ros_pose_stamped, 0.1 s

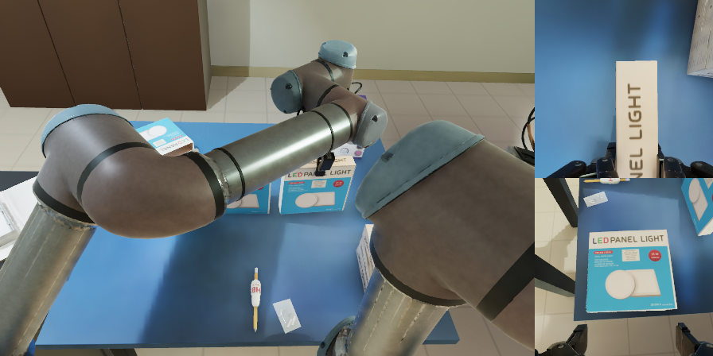R 378 -524 250, 1 31 -95, 100 -6 -1, 87. L 602 -209 191, 0 0 -100, -100 -9 0, 37. Camera -116 -31 837, 72 -5 -69, -3 -100 4
right_pose: {position: {x: 0.3775, y: -0.5239, z: 0.2497}, orientation: {x: -0.721, y: -0.675, z: -0.112, w: 0.109}}
right_gripper: {position: 0.0871}
left_pose: {position: {x: 0.6025, y: -0.2088, z: 0.1913}, orientation: {x: -0.737, y: 0.676, z: 0.002, w: 0.001}}
left_gripper: {position: 0.0373}

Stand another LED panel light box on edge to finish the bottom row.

right_pose: {position: {x: 0.3774, y: -0.5238, z: 0.2499}, orientation: {x: -0.721, y: -0.675, z: -0.112, w: 0.109}}
right_gripper: {position: 0.0872}
left_pose: {position: {x: 0.6244, y: -0.1929, z: 0.1715}, orientation: {x: -0.706, y: 0.708, z: 0.002, w: 0.001}}
left_gripper: {position: 0.0362}
